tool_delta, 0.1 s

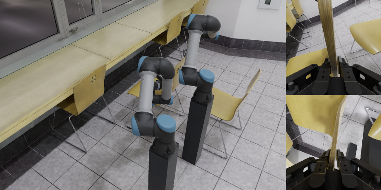R 405 1200 2063, -46 72 -51, 88 30 -37, 13. L 191 1278 1758, 52 47 71, 68 28 -68, 12. Camera 1249, 0 62 78, 100 0 0

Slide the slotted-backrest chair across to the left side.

R514507485502501502487 L508490520497500501489
